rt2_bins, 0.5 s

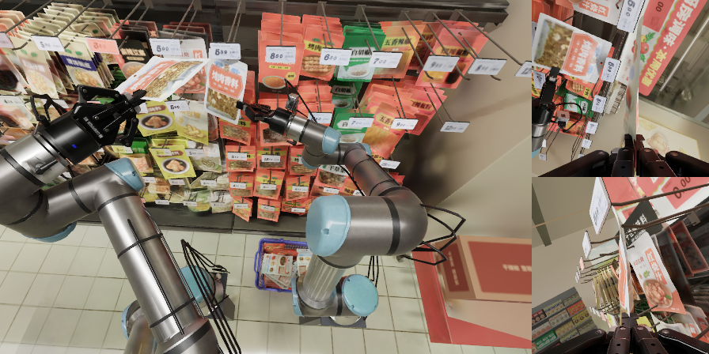R 490 140 1369, 38 92 6, 82 -31 -49, 2. L 253 295 1596, 80 -60 0, 22 30 93, 4. Camera -129 43 1941, 53 1 -85, 5 -100 2

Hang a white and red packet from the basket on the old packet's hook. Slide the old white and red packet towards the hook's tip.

0 131 127 127 126 129 130 254 128 128 128 128 128 128 255
